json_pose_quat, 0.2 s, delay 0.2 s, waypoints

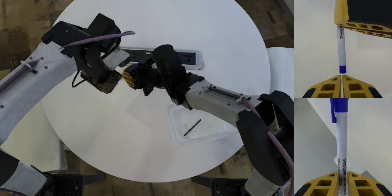R 353 74 101, 26 85 -46, -60 -23 -76, 8. L 303 121 142, 3 -11 -99, -57 -82 7, 0. Camera 71 -8 725, 31 2 -95, 3 -100 -1
{"right": {"position": [0.353, 0.074, 0.101], "rotation": [0.515, -0.782, 0.347, 0.059], "gripper": 0.008}, "left": {"position": [0.303, 0.121, 0.142], "rotation": [0.046, 0.953, -0.298, 0.032], "gripper": 0.000}}

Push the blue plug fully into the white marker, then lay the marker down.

{"right": {"position": [0.359, 0.068, 0.099], "rotation": [0.509, -0.780, 0.361, 0.044], "gripper": 0.000}, "left": {"position": [0.300, 0.123, 0.140], "rotation": [0.039, 0.953, -0.298, 0.020]}}
